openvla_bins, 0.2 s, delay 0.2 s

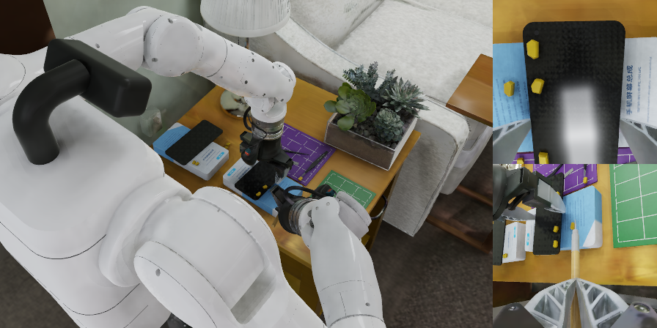R 78 110 1153, -23 0 97, 64 76 15, 7. L 48 18 1337, -1 64 77, -78 -49 40, 75. Camera 1089, 0 -64 -77

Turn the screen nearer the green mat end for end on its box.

128 128 128 128 128 128 0 128 130 129 128 128 128 163
